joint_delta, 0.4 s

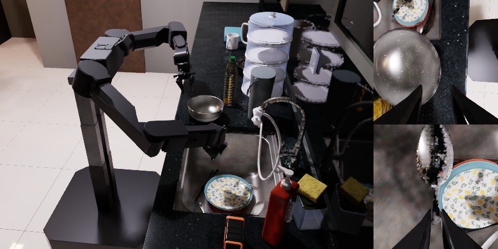R joints -65 33 81 -64 -71 34 65, 515 -172 -54, 0 23 -97, 90 -42 -10, 14. L joints 84 -45 -88 118 72 -16 -66, 365 91 131, 20 -35 -92, -98 0 -21, 40. Camera 520 -1363 932, -9 82 -56, 99 11 0

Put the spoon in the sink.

R558382561638565438508486 L497499498504498500499499
